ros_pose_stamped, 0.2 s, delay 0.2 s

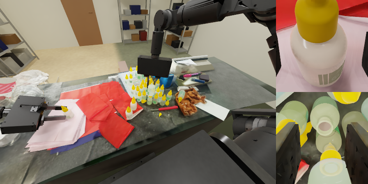R 478 -268 104, -11 9 -99, -62 -79 0, 26. L 530 198 57, -1 -84 -55, -100 1 0, 51. Base. Head -25 45. Camera 142 -32 460, 64 -30 -71, -42 -91 0
right_pose: {position: {x: 0.4775, y: -0.2684, z: 0.1041}, orientation: {x: -0.943, y: 0.325, z: 0.067, w: 0.025}}
right_gripper: {position: 0.0259}
left_pose: {position: {x: 0.5295, y: 0.1979, z: 0.0571}, orientation: {x: 0.619, y: -0.624, z: 0.335, w: 0.339}}
left_gripper: {position: 0.0509}
base: {forward: 0.0000, left: 0.0000, turn_left: 0.000}
head: {pan: -0.436, tilt: 0.783}

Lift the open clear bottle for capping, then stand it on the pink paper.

right_pose: {position: {x: 0.4737, y: -0.2639, z: 0.0750}, orientation: {x: -0.944, y: 0.321, z: 0.068, w: 0.026}}
right_gripper: {position: 0.0244}
left_pose: {position: {x: 0.5207, y: 0.2207, z: 0.1228}, orientation: {x: 0.621, y: -0.623, z: 0.336, w: 0.337}}
left_gripper: {position: 0.0524}
base: {forward: -0.0001, left: 0.0003, turn_left: 0.000}
head: {pan: -0.434, tilt: 0.783}
